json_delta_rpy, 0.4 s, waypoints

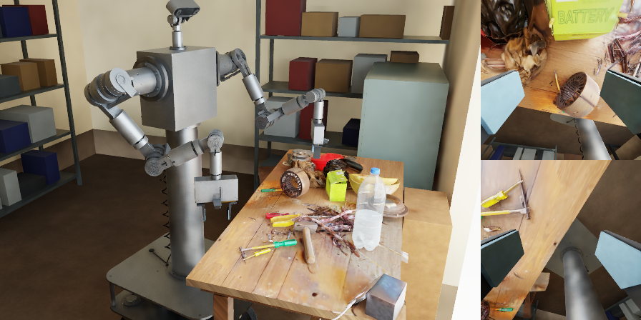R 328 -207 143, 0 -1 -100, -76 -65 0, 82. L 434 471 205, 0 0 -100, 46 -89 1, 82. Base. Camera 1144 -1372 879, -49 80 -34, 85 52 0

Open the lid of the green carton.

{"right": {"position": {"x": -0.2, "y": -0.7, "z": -0.8}, "rotation": {"roll": -0.2, "pitch": 0.1, "yaw": -0.2}}, "left": {"position": {"x": 0.5, "y": -0.5, "z": 0.5}, "rotation": {"roll": -0.1, "pitch": -0.1, "yaw": -0.3}}, "base": {"forward": 19.8, "left": -1.6, "turn_left": 0.2}}
